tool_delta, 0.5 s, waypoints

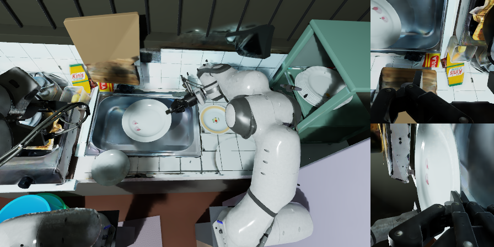R -15 864 544, -85 37 -39, 33 93 15, 5. L -386 538 336, -4 86 51, -100 -1 -7, 88. Camera 1054, 8 87 48, 100 -9 0

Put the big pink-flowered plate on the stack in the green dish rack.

R384399523500438475496 L500500500500500500501
